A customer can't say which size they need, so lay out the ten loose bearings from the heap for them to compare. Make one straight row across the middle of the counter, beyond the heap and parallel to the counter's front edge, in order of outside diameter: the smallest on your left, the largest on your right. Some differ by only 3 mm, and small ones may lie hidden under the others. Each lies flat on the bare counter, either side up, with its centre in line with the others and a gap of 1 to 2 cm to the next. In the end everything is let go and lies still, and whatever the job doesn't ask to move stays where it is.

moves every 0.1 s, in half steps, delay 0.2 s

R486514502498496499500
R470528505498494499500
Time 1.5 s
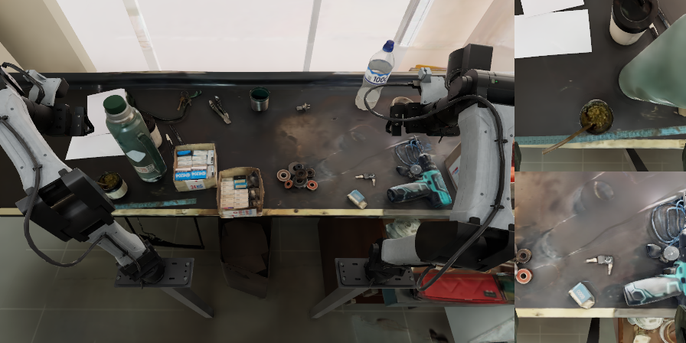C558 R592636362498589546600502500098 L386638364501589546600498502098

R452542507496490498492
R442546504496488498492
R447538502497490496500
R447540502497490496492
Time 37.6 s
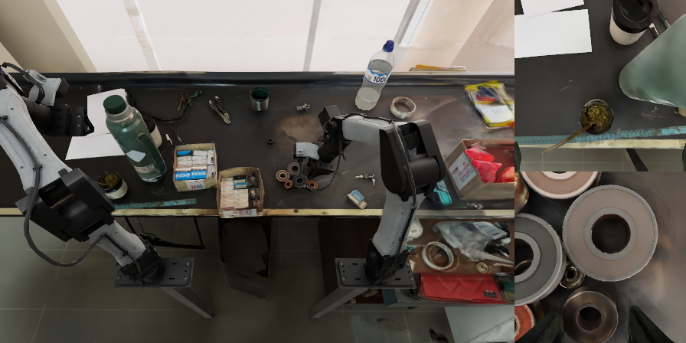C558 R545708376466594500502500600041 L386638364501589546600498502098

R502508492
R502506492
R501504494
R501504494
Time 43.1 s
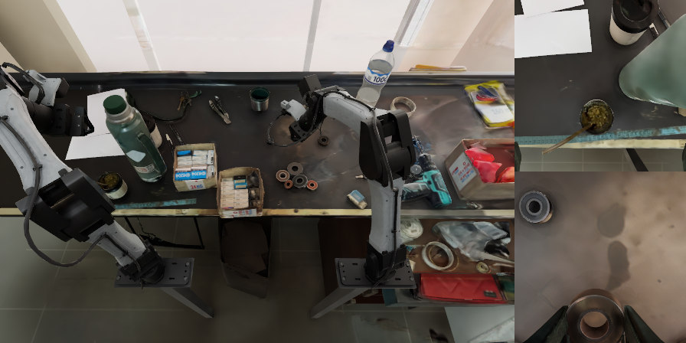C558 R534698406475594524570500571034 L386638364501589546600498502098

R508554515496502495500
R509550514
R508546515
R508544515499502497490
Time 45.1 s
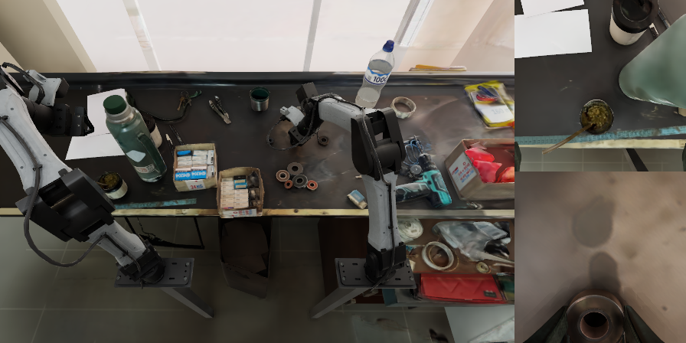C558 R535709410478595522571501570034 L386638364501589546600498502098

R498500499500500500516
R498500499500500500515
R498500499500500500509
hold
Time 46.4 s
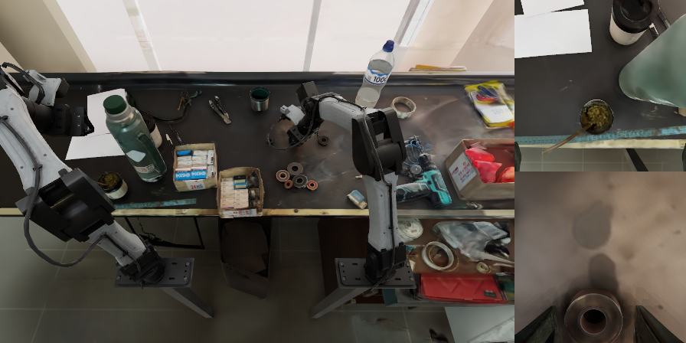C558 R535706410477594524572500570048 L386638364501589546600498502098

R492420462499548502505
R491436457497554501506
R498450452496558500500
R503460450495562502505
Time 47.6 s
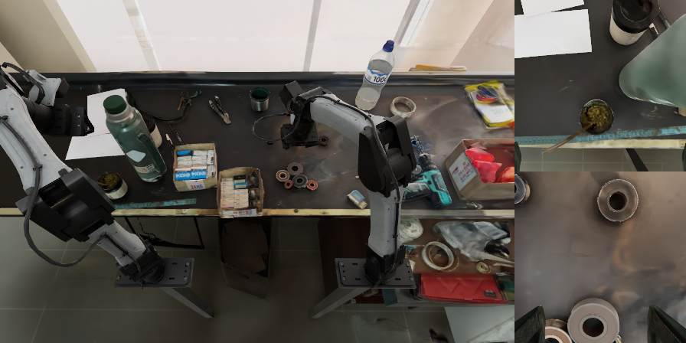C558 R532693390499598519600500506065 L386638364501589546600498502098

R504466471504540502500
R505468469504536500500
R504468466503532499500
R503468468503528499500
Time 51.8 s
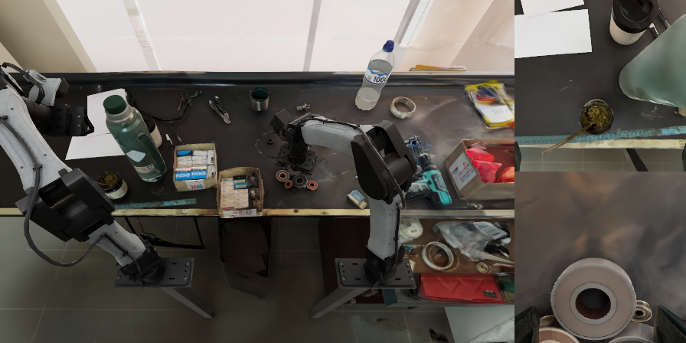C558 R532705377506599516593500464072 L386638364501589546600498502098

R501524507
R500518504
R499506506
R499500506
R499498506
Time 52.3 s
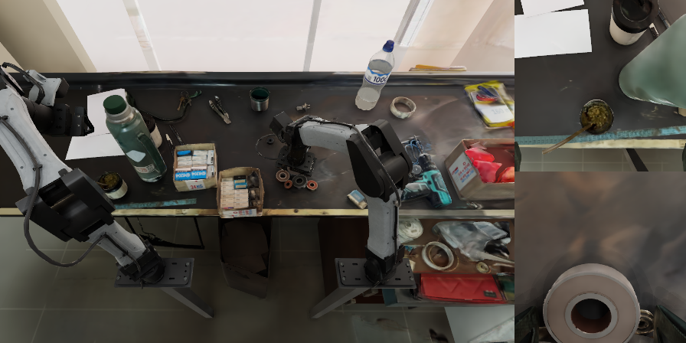C558 R532708377508599514594498465072 L386638364501589546600498502098

R497498505
R496496503
R495496504
R496496503
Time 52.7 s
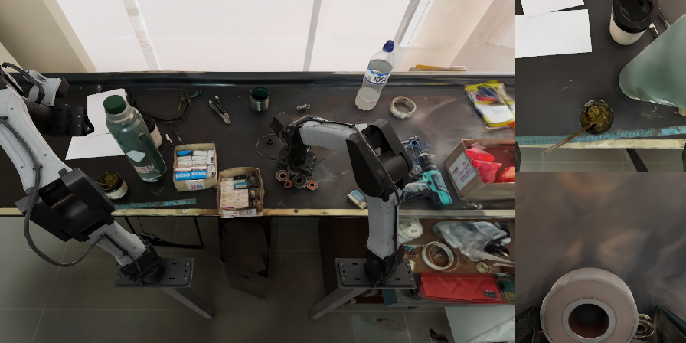C558 R533709377508599514594497465072 L386638364501589546600498502098

R497498501
hold
hold
R500500500500500500474
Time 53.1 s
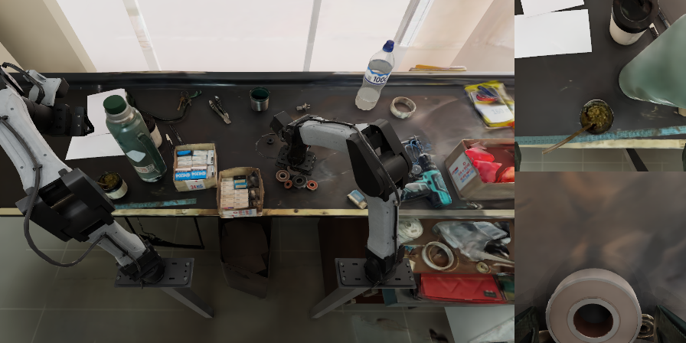C558 R532708378507599514594498465072 L386638364501589546600498502098

R500500500500500500474
R500500500500500500487
R500500500500500500493
R500500500500500500493
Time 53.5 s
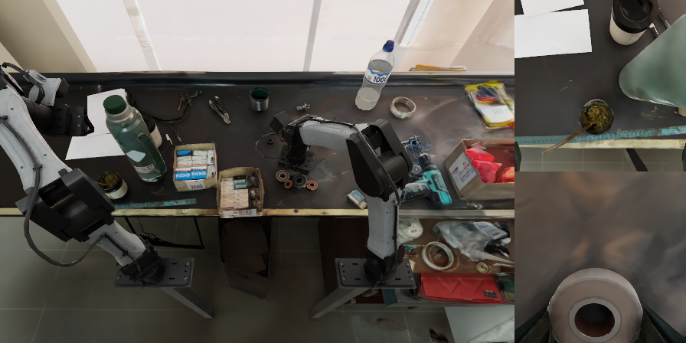C558 R532708378507599514594498465054 L386638364501589546600498502098

R500500500500500500493
R499492502
R499484502502500501490
R497468505504500505490
R496456507508500506490
R495440509510500507490
R493428510513500509490
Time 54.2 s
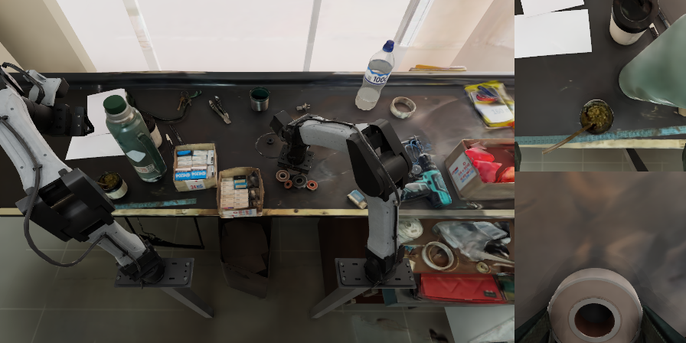C558 R532708378506599514594499465054 L386638364501589546600498502098

R492422512515500510490
R492426512515500510490
R495442509512500506490
R497456505509500505490
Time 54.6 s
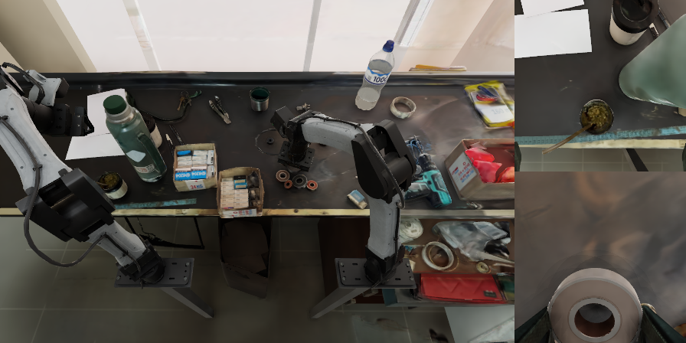C558 R531703379504599517594502465054 L386638364501589546600498502098

R498462504507500504490
R498462504507500504490
R498462504509500505490
R498464504509500505490
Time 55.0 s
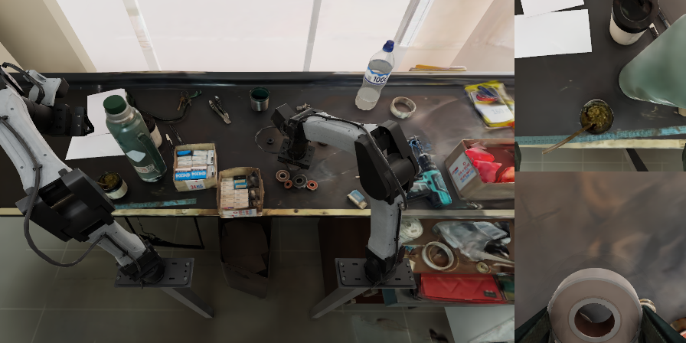C558 R531701379504598518594503465054 L386638364501589546600498502098

R498468504507500504490
R500482500
R500494500
hold
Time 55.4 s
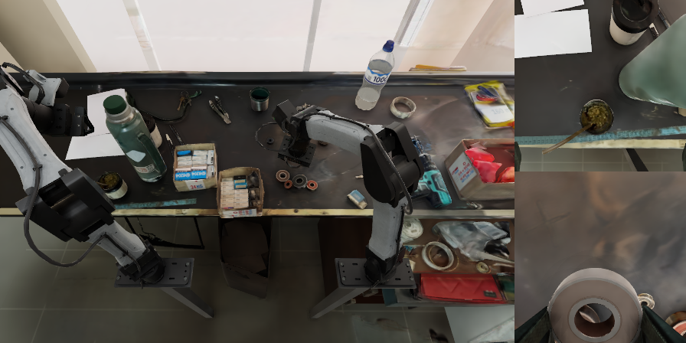C558 R531697380502598521594506465054 L386638364501589546600498502098

hold
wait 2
R525500508
R548500516
R573502524499498497490
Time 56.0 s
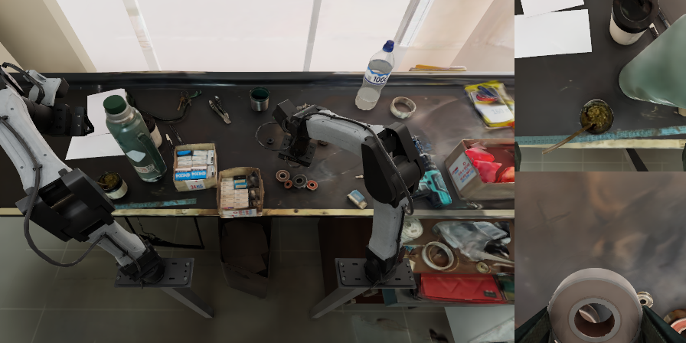C558 R531697380502598521594506465054 L386638364501589546600498502098

R585508523495496497490
R582516520495492497490
R579518516492490498490
R578516515492488498490
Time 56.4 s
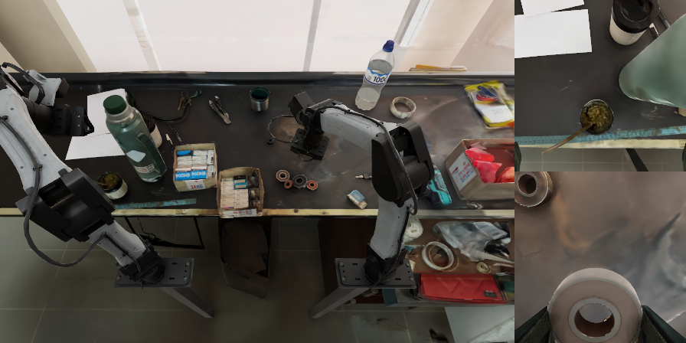C558 R543695385503598522593505463054 L386638364501589546600498502098

R577514517494488499490
R550514508493490501490
R548514507493490501490
R556514513493490501490
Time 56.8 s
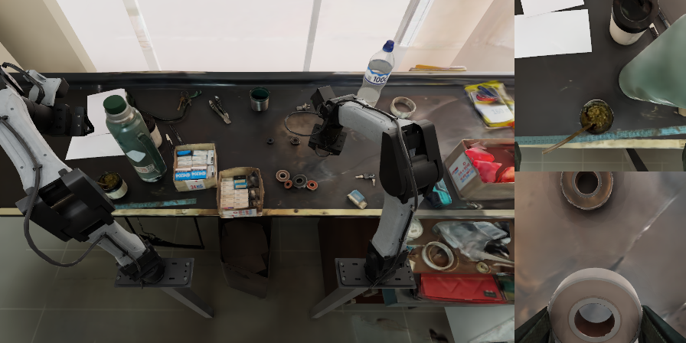C558 R557695390505598520593503464054 L386638364501589546600498502098

R570514518493490501490
R551514515495492502490
R547514518495490502490
R553518523492490503490
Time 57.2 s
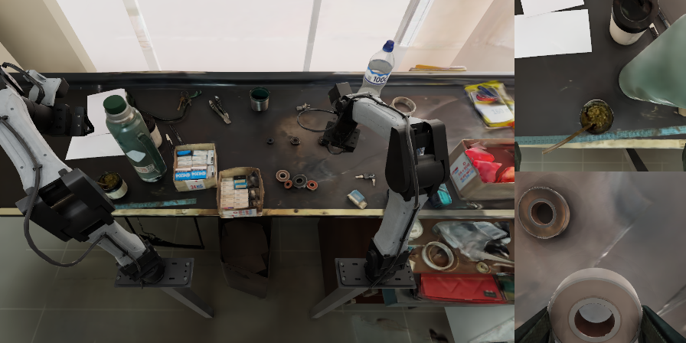C558 R567695392505598519594502465054 L386638364501589546600498502098

R567520528492490503490
R550528521491492500490
R548534516488490501490
R553532520488490501490
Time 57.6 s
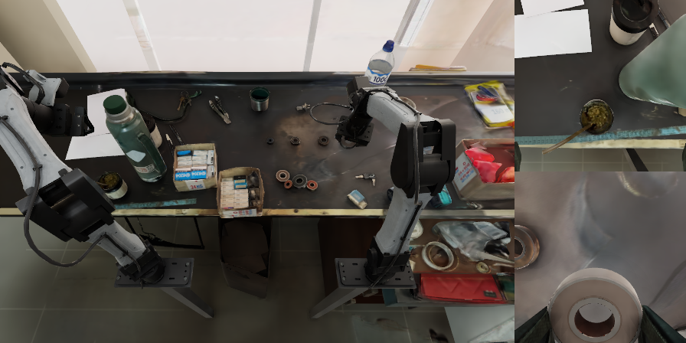C558 R578693396505598520594502467054 L386638364501589546600498502098

R569530529490490502490
R551532519492492503490
R547534518491490504490
R554534521489490503490
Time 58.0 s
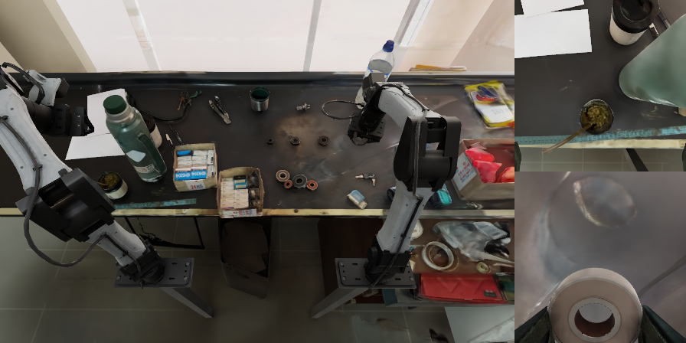C558 R589693400507598519595500468054 L386638364501589546600498502098

R562534528491490504490
R567544528491494504490
R555552524491492504490
R541556521491492504490
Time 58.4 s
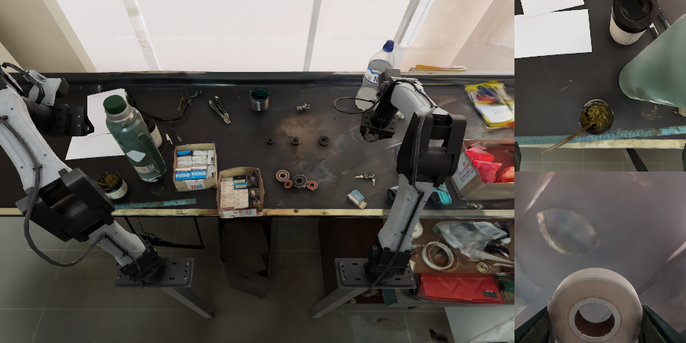C558 R599693404507598518595499470054 L386638364501589546600498502098

R520550513490492506490
R509552509492494507490
R502556510494496508490
R500560509495496506490
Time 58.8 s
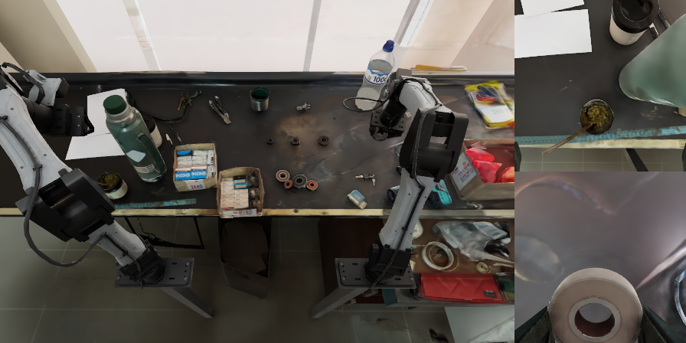C558 R607696407508598517596497472054 L386638364501589546600498502098

R502560510495498506490
R500558504494498508490
R499558502492500507490
R499560502492500507490
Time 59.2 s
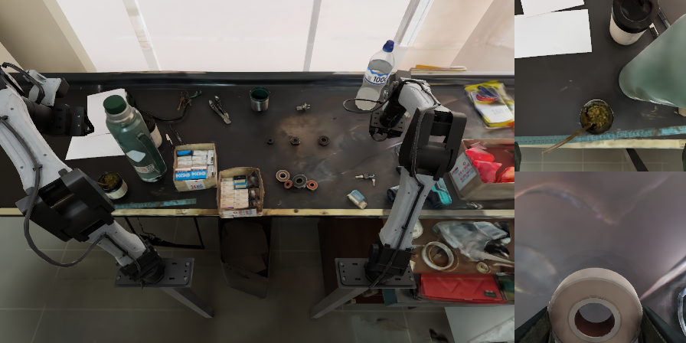C558 R608699408507598517596497473054 L386638364501589546600498502098

R496560503494498508490
R496556503495498506490
R495550497492498507490
R495550493490500506490
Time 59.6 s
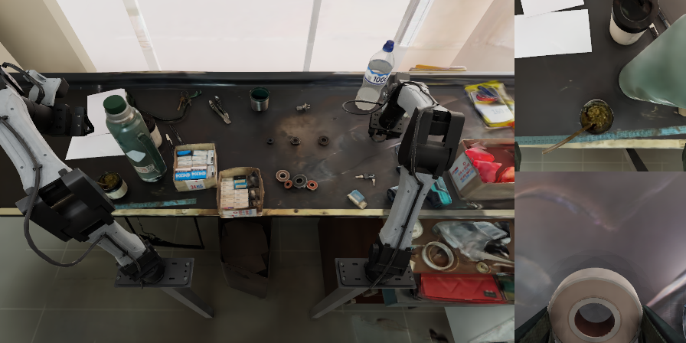C558 R608702409507598517596498473054 L386638364501589546600498502098

R495550493490500506490
R495548493492500507490
R495546493492500507490
R495538493492500507490
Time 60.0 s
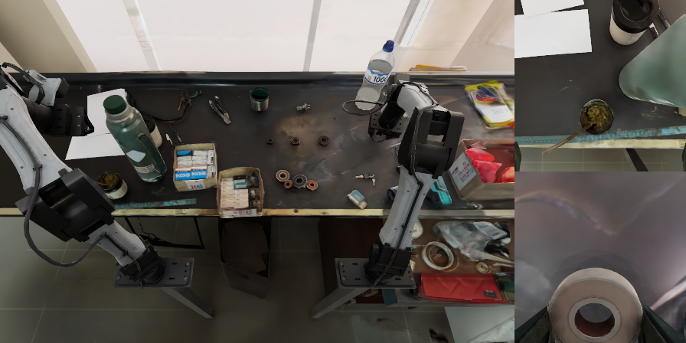C558 R608703410507598517596498473054 L386638364501589546600498502098

R496526491495500504490
R498512495
R497504496
hold
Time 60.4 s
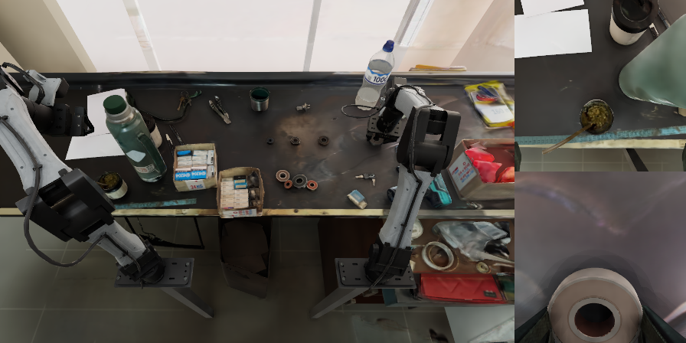C558 R608708409505599514596499473054 L386638364501589546600498502098

hold
R501500498500500500514
R501498498500500500512
R500498500500500500508
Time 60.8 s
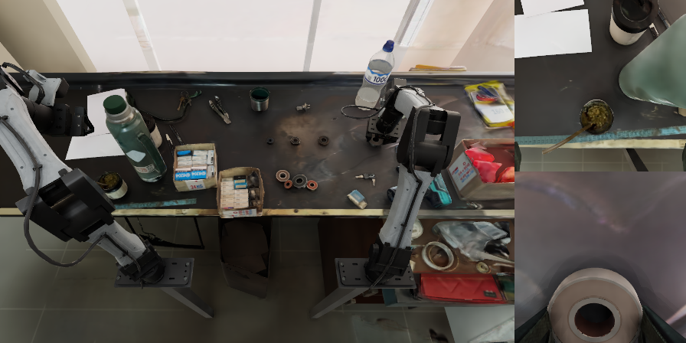C558 R607708409504599514596500473055 L386638364501589546600498502098

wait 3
R501482503504500500500
R501466507508500497500
R503438511515500497500
R503410515521500495500
R480388503521492495500
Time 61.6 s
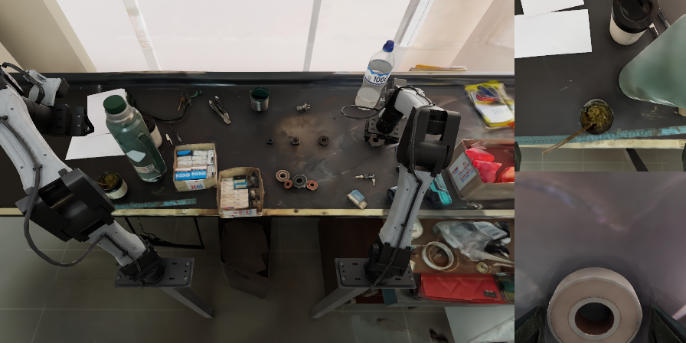C558 R607708409504599514596500473065 L386638364501589546600498502098

R455384486515486497500
R434416471510480498500
R415448465507474499500
R408474459504472500500
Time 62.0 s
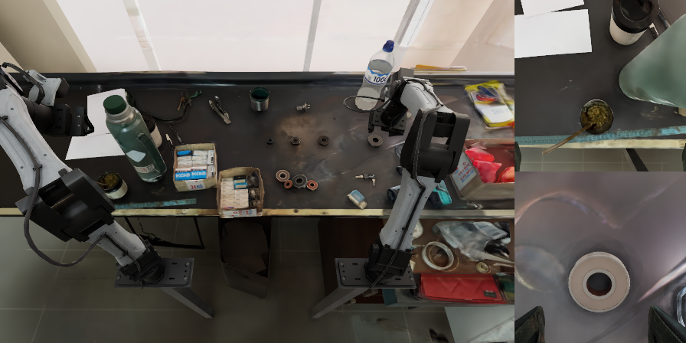C558 R606694408506597522597500475065 L386638364501589546600498502098

R437482474504478500500
R439480475506478501500
R432478474507476499500
R417478464506470501500
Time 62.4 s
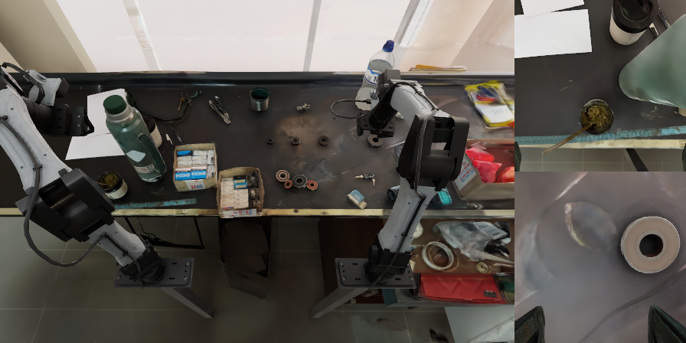C558 R593692402502597523599501488065 L386638364501589546600498502098

R435476478506476501500
R438478477508476502500
R433482472509474500500
R416484461506468501500
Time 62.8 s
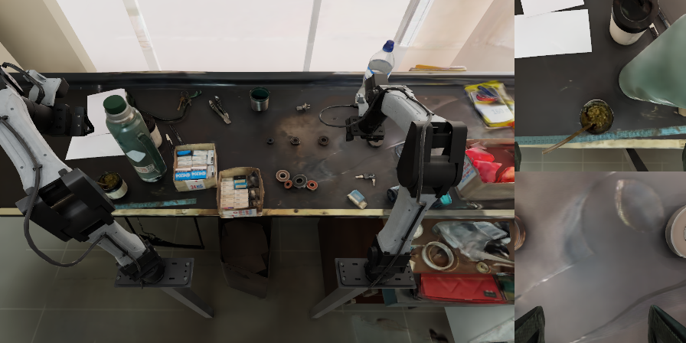C558 R583691398499597524600501500065 L386638364501589546600498502098

R435480473506476501500
R437482474506476501495
R434484471506474501495
R418484462506468501500
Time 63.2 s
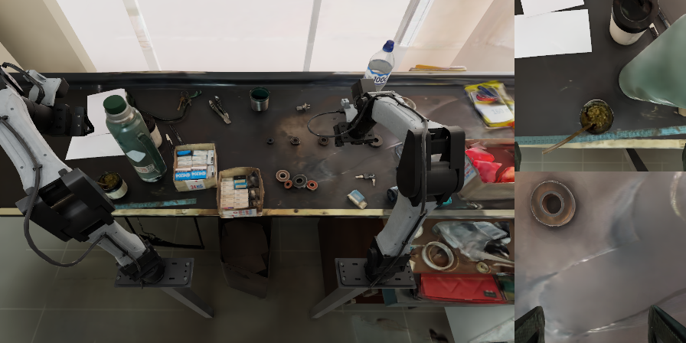C558 R573691392495597525599501514064 L386638364501589546600498502098

R437482474508476502500
R440482473508476502500
R433486468506474501500
R419486461506468501500
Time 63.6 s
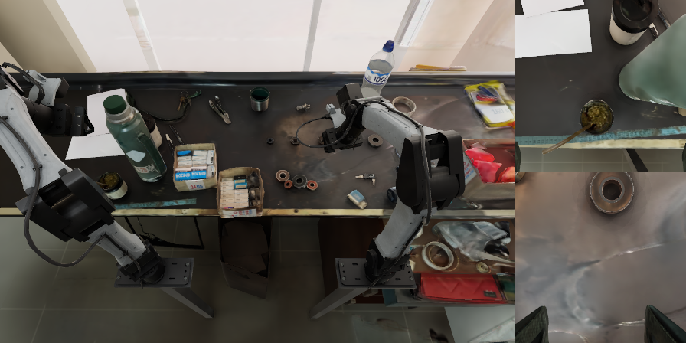C558 R563690387492596525596501527061 L386638364501589546600498502098

R438486472506476501500
R440486472506478501500
R435486469506478501500
R419486461506472501500
